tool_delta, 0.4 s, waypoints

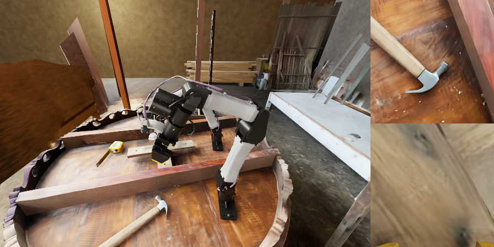R -157 586 820, -3 99 -14, -96 2 29, 41. L -90 358 452, -47 88 3, 9 1 100, 94. Camera 663, 0 48 88, 100 0 0

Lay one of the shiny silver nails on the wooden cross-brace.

R500499500500500500511
